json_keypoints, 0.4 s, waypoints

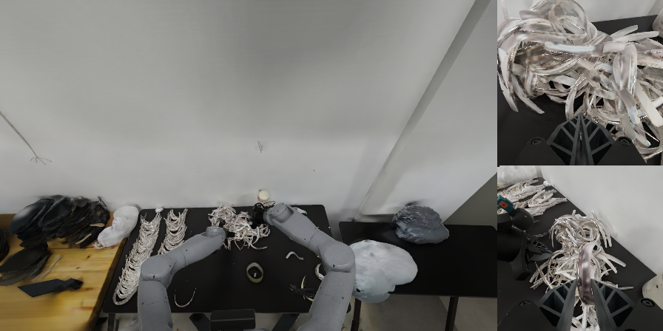R 602 -64 207, 44 56 -70, 79 -62 0, 14. L 604 83 64, 57 -11 -81, -18 -98 1, 0. Camera -71 -44 1277, 71 -2 -71, -5 -100 -2
{"right": {"points": [549.3, -130.8, 291.2, 588.4, -53.3, 206.7, 614.8, -74.1, 206.5]}, "left": {"points": [535.8, 96.2, 161.7, 602.6, 73.2, 64.2, 606.3, 92.9, 64.1]}}

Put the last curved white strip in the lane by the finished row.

{"right": {"points": [549.3, -131.4, 290.8, 593.9, -58.3, 206.2, 609.5, -70.7, 206.0]}, "left": {"points": [527.1, 108.9, 196.2, 592.8, 86.2, 97.9, 596.5, 105.8, 97.8]}}
